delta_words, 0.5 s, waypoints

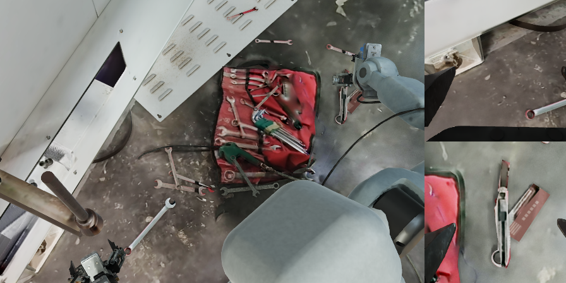R 435 1455 785, 5 91 40, 99 -1 -10, 100. L -310 1345 248, -44 59 68, 85 1 53, 101. Camera 1587, 0 93 38, 100 0 0

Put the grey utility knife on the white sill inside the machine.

R left 1 down 109 tipaway 0 close 52
